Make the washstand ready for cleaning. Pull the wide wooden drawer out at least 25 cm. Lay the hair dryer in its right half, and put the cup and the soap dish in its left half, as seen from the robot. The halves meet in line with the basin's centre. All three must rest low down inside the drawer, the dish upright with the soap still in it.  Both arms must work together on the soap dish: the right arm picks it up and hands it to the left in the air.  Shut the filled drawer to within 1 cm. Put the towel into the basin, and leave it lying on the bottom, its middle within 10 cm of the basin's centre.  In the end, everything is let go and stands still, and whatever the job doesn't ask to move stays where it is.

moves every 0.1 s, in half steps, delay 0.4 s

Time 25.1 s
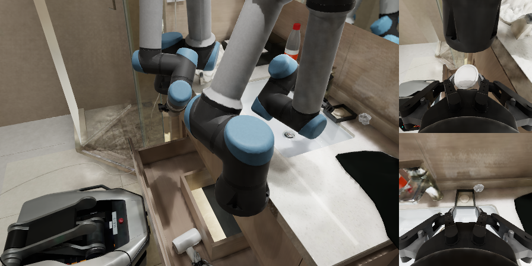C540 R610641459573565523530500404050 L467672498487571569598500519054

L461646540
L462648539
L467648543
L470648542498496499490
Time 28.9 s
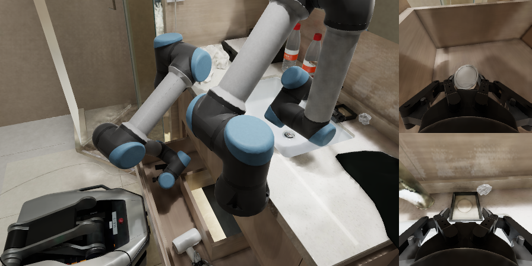C540 R624653465574564521527500404085 L447800518487570570598500518054

hold
R499502502500500500460 L500498500498500499531
R499502502500500500460 L500498500498500499531
R500502500500500500460 L500500500500500500531
R497498500502500501460 L502500501500500500523
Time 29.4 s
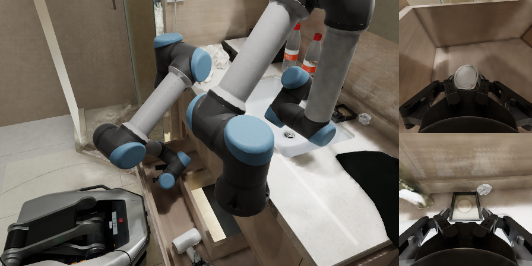C540 R624653465574564521527500404085 L447800518487570570598500518054

R497500500502500501460 L502500501500500500510
R497498500499500502460
hold
hold
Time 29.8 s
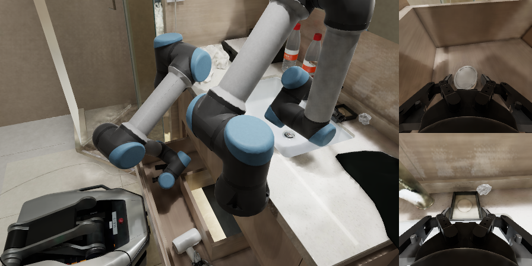C540 R624653464574564521527500404077 L447800518487571569598500518080

hold
hold
hold
hold
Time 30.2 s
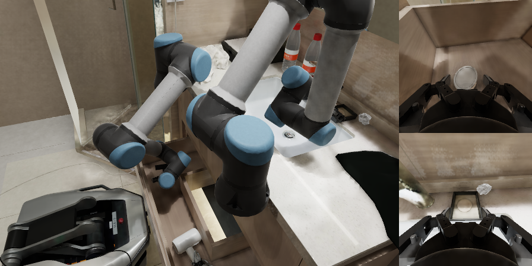C540 R624653464574565520527499404077 L447800518487571569598500518085

L500488500
L500476500
L498442499
L497416498
R498496499 L495380496
R498492499 L495362496
R492482497 L497348490501502498500
